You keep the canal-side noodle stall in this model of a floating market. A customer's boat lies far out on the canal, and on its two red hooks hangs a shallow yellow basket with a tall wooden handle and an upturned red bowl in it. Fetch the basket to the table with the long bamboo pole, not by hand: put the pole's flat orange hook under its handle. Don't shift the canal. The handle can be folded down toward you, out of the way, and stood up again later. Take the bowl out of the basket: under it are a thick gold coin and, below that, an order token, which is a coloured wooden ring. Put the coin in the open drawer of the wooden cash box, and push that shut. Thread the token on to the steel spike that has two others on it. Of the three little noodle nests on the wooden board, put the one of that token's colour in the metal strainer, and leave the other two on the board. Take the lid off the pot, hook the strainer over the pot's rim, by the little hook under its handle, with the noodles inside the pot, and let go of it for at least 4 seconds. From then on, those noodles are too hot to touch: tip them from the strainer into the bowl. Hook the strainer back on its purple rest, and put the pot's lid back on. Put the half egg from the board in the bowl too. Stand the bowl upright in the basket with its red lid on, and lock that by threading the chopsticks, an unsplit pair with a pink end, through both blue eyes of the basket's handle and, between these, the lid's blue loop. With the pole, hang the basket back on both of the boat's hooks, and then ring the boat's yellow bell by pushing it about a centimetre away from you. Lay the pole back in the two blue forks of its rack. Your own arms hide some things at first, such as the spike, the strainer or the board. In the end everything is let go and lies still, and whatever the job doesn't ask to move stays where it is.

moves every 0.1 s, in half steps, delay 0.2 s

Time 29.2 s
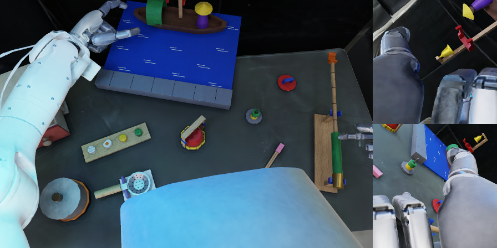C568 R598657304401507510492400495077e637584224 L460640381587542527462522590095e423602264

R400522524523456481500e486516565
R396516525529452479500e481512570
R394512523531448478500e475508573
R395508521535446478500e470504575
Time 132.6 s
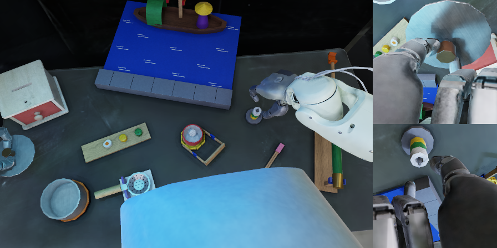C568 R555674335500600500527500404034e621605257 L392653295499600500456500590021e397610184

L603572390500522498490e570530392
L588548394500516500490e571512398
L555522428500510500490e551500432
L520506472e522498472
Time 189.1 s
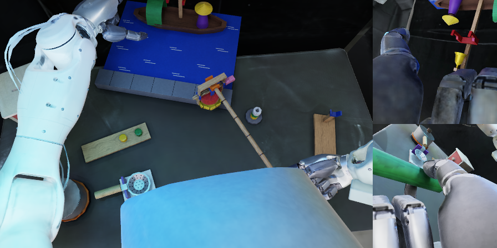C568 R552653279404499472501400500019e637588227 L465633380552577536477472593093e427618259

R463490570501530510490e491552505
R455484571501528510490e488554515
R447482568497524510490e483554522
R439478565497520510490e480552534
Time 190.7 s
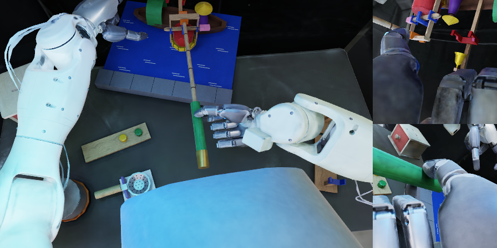C568 R502639312400496507505400506019e618609258 L465633380552577536477472593093e427618259

R490496503501502496490e493496511
R496498501e498500504
R500500502
hold
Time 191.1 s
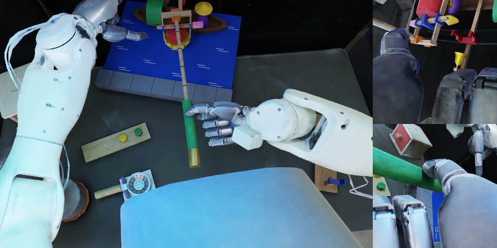C568 R499638312400499507501400505019e616608262 L465633380552577536477472593093e427618259

hold
hold
hold
hold
hold
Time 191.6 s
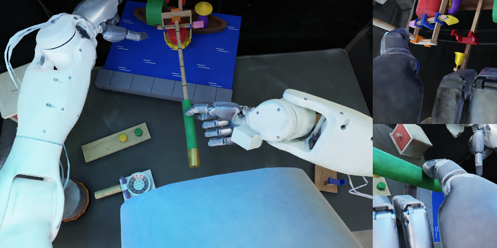C568 R499638312400499507501400505019e615608262 L465633380552577536477472593093e427618259

R490504513500504502490e489506507
R462514544499514504490e462520527
R430530572499524504490e428534545
R409540581500528502490e401540552
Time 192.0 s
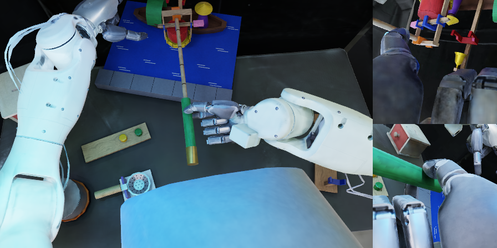C568 R496640317401498512503400505019e610610265 L465633380552577536477472593093e427618259

R404542573498528500490e393538547
R415536550498524498490e403528534
R444524525500514498490e437516518
R477508507e475506507
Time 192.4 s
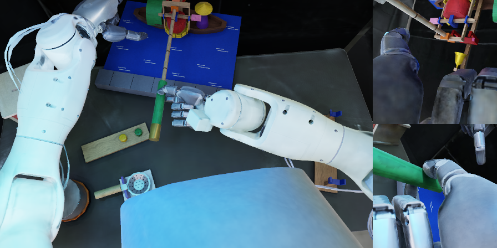C568 R478649332405498533504400505019e594616273 L465633380552577536477472593093e427618259

R496502501
hold
hold
hold
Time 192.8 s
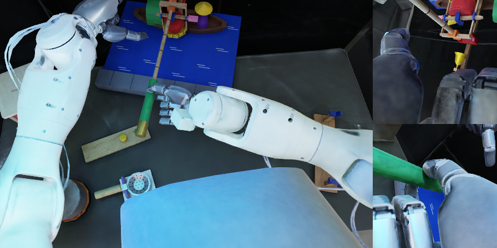C568 R475650333406498534504400504019e588618275 L465633380552577536477472593093e427618259

hold
hold
hold
hold
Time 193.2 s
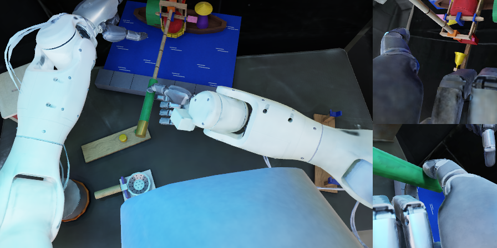C568 R475650333406498534504400504019e588618275 L465633380552577536477472593093e427618259

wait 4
R502500512
R505500525
R505498527
R503498527
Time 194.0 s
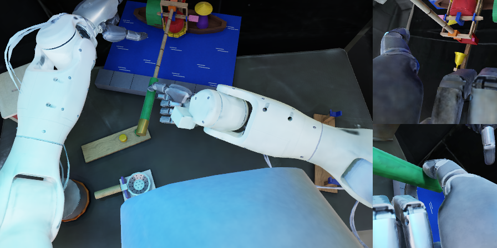C568 R476650336406498535503400505019e587617275 L465633380552577536477472593093e427618259

R503498527
R503498527
R505498527
R503498523e495480511
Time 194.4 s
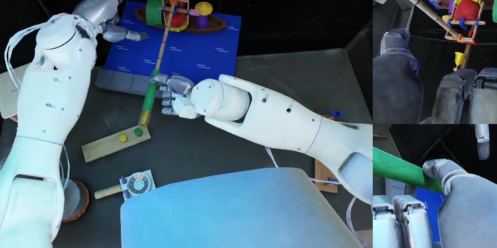C568 R477650342406498535503400505019e586615277 L465633380552577536477472593093e427618259

R500512512e495488507
R499522504
R500528498
R500526500
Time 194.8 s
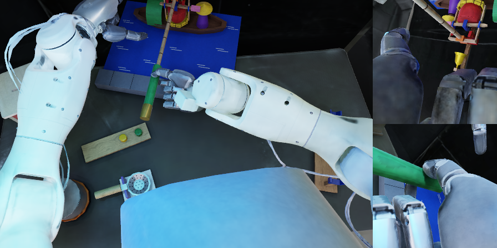C568 R477652345406498535503400505019e584614278 L465633380552577536477472593093e427618259

R498528500
R498524498
R498510486
R495500475
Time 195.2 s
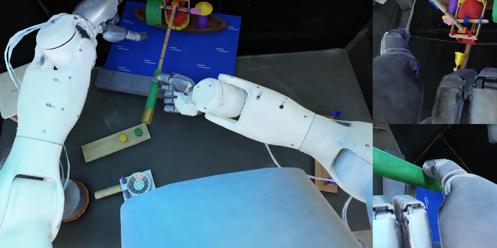C568 R477658345406498535503400505019e584616277 L465633380552577536477472593093e427618259

R495500473
R495502473
R495500473
R495500473
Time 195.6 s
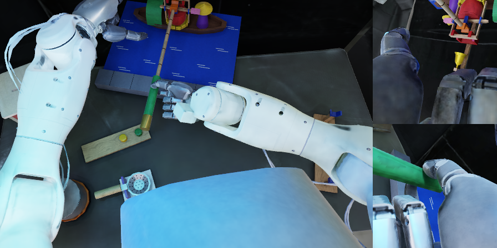C568 R476658339406498534504400504019e585617276 L465633380552577536477472593093e427618259

R497500477
R498494484
R500486488
R501444494
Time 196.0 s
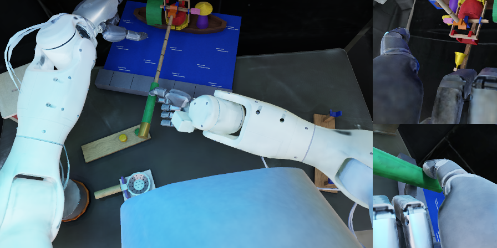C568 R475657334406498534504400504019e587618275 L465633380552577536477472593093e427618259

R502404500
R502428502e514460516
R502468500e507472511
R502488500
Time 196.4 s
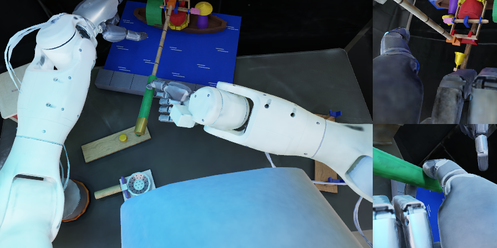C568 R475644334406498535504400505019e589614277 L465633380552577536477472593093e427618259

hold
hold
hold
R501500508
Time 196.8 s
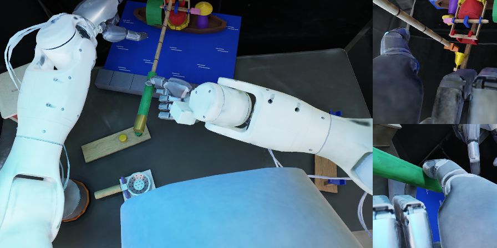C568 R475642334406498534504400504019e589611278 L465633380552577536477472593093e427618259

R504500517
R502500516
R502500514
R502500512
R502498512
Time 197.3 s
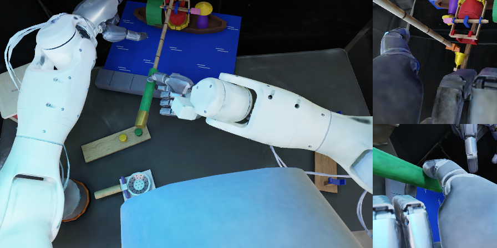C568 R476643337406498535503400505019e589610278 L465633380552577536477472593093e427618259

R500498512
R501500510
R501500508
R501500508e497486506
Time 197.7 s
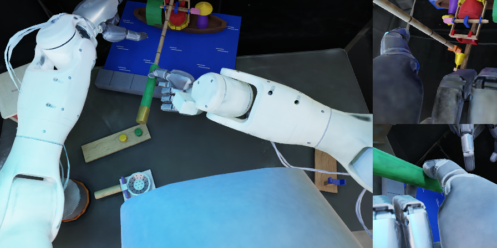C568 R477643340406498535503400505019e588609279 L465633380552577536477472593093e427618259

R499498508e497484508
R501498508
R501498506
R501500506
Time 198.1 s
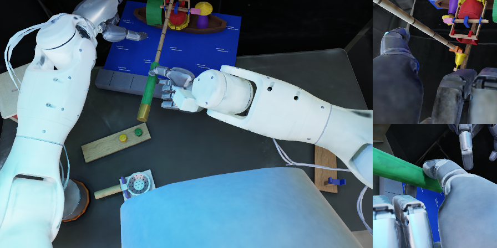C568 R477642341406498535503400504019e588607280 L465633380552577536477472593093e427618259

R499500506
R499500506
R501498508
R501498508
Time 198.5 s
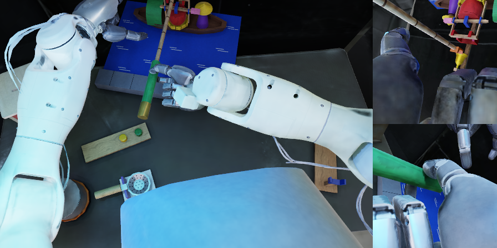C568 R477643343406498535503400505019e587607280 L465633380552577536477472593093e427618259

R501500506
R499500506
hold
hold
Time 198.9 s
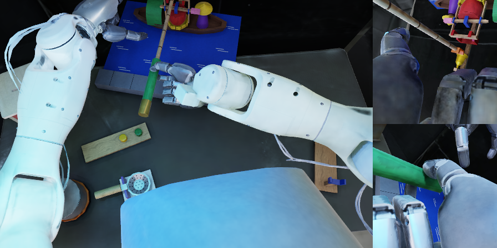C568 R477643344406498535503400505019e587607280 L465633380552577536477472593093e427618259

hold
hold
R498498488
R497498475
R497500473
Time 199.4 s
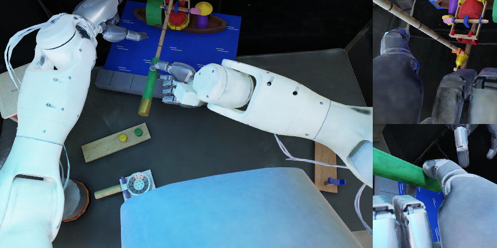C568 R477642343406498534504400504019e587607280 L465633380552577536477472593093e427618259

R498500486
R498484484
R495468475
R497454477
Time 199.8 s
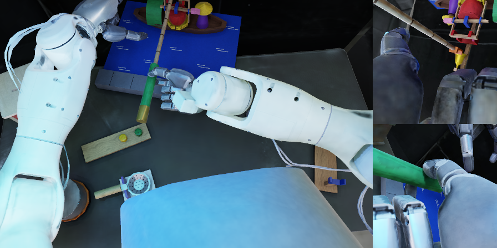C568 R476641339406498534503400505019e589607279 L465633380552577536477472593093e427618259

R498448484
R499438492
R501434496e507454511
R502434500e507448511
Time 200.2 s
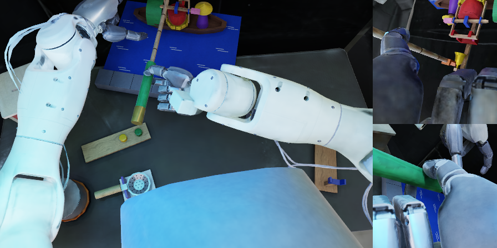C568 R475630335406498534504400505019e590603280 L465633380552577536477472593093e427618259

R502434502
R500464500
R500490500
hold
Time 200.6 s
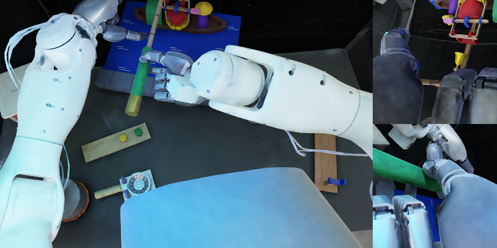C568 R475618335406498534504400504019e591596282 L465633380552577536477472593093e427618259

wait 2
R505504505500502500490e502502498
R520512515502502498490e513498496
R543524528506502497490e525490491
R565534541509504495490e538482487
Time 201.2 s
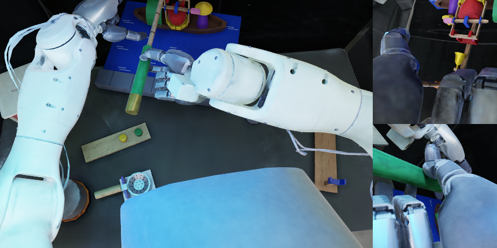C568 R477619336406498535503400504019e593595281 L465633380552577536477472593093e427618259

R590544550511504495490e549478480
R614550553511502493490e558476473
R637554552511502491490e563474466
R656556544509502491490e566474458
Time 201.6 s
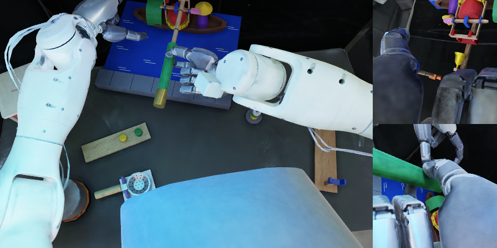C568 R495628345407500536499400497019e602592276 L465633380552577536477472593093e427618259

R673558532507502493490e569474448
R688560516505502493490e568476440
R696560493503502492490e567478432
R697558471e564482425
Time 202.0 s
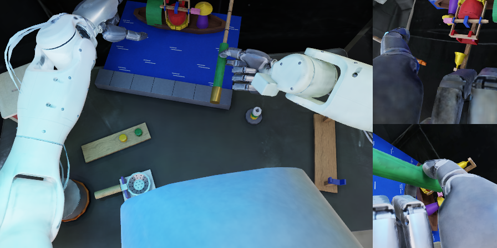C568 R537643351407504537492401491019e618586264 L465633380552577536477472593093e427618259

R692556448496500499490e558488423
R679554426494500501490e550492420
R663550410492500503490e545496419
R640546399491498507490e536502422
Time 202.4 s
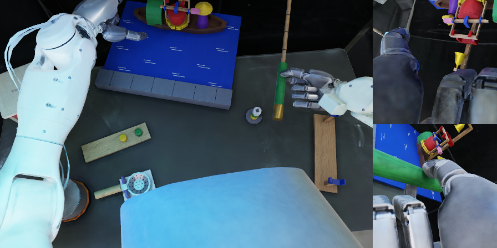C568 R576656338407505536492400494019e629584248 L465633380552577536477472593093e427618259

R616542394491498509490e527506427
R592540393491500511490e523506432
R571532402493500511490e515508441
R551524418493500509490e510508453
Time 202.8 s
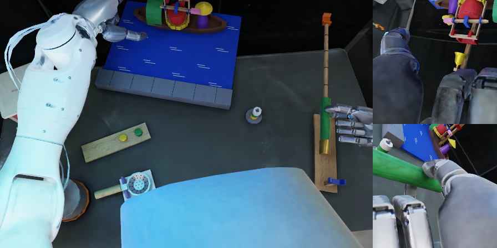C568 R597664318406502535498400501019e635584236 L465633380552577536477472593093e427618259

R532518438495500507490e506506467
R517510464e502502482
R508504487e501500496
hold
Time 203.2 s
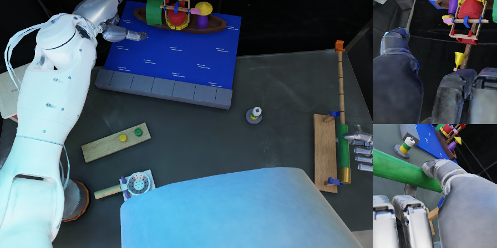C568 R605668305406498535503400504019e637586227 L465633380552577536477472593093e427618259

hold
hold
hold
hold
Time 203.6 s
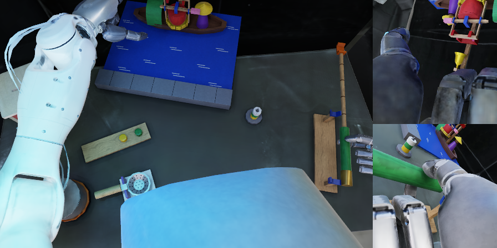C568 R605668304406498535503400504019e637586228 L465633380552577536477472593093e427618259

hold
R498512500
R498524500498500502490
R498528498
R498528498
R498528500
R498528500
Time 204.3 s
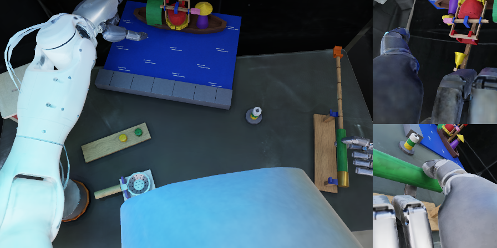C568 R605673304406498535504400505019e635586234 L465633380552577536477472593093e427618259

R498522498498500500490
R500514498
R500508500
R500504500500500500534
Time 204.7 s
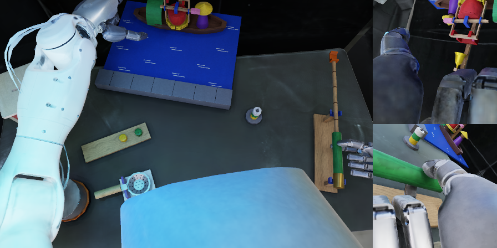C568 R605678304406498535504400505019e634587239 L465633380552577536477472593093e427618259

R500502500500500500534
R500500500500502500524
hold
hold
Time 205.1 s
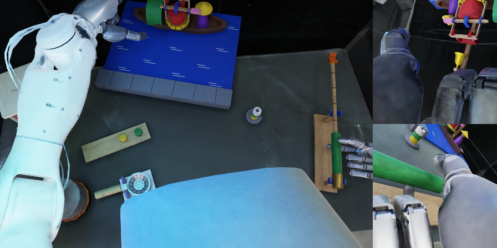C568 R605678304406498535504400505046e634587240 L465633380552577536477472593093e427618259

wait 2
R512500498
R523500493
R526500489
R526498487
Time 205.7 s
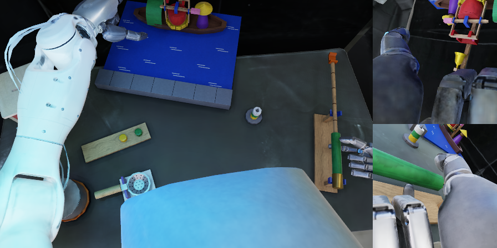C568 R607678304406498535504400505046e634587239 L465633380552577536477472593093e427618259

R519498490
R513492494
R511484495
R515450494500500500540
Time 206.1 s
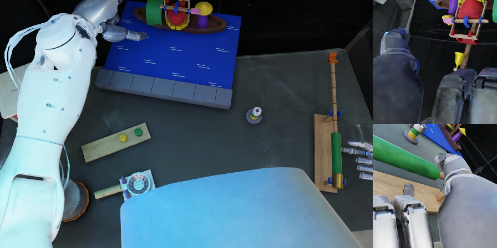C568 R611677302407498536504400505046e635587235 L465633380552577536477472593093e427618259

R519422492500500500540
R523416495502500500527
R521422495502500500510
R513456496
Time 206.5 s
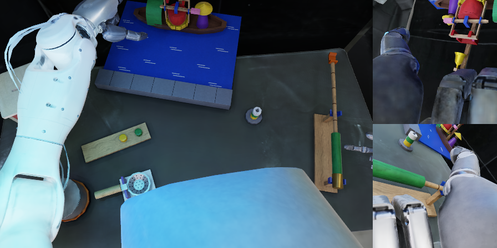C568 R615664300406499534504400506089e637586223 L465633380552577536477472593093e427618259

R505494493
hold
hold
hold
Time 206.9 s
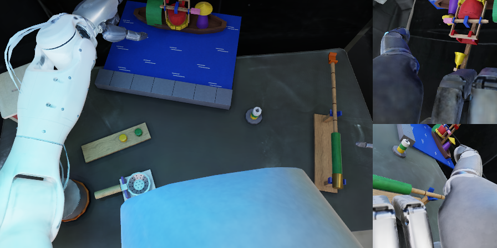C568 R617658300406498535504400505092e638586216 L465633380552577536477472593093e427618259

hold
hold
hold
hold
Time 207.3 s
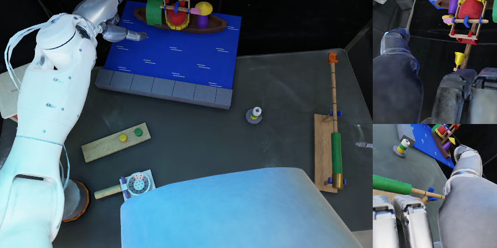C568 R617658300406498535504400505092e638586216 L465633380552577536477472593093e427618259

hold
hold
hold
hold
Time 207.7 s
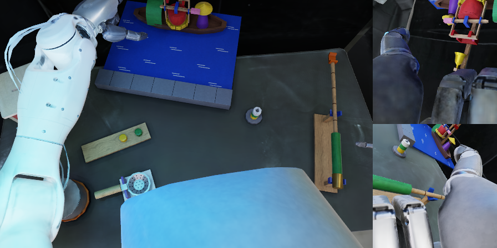C568 R617658300406498535504400505092e638586216 L465633380552577536477472593093e427618259

hold
hold
hold
hold
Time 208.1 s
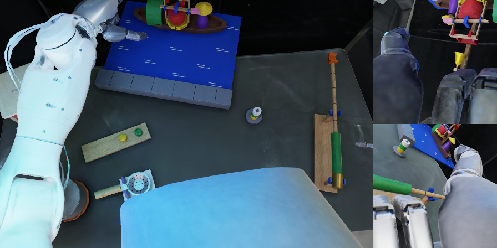C568 R617658300406498535504400505092e638585216 L465633380552577536477472593093e427618259

done
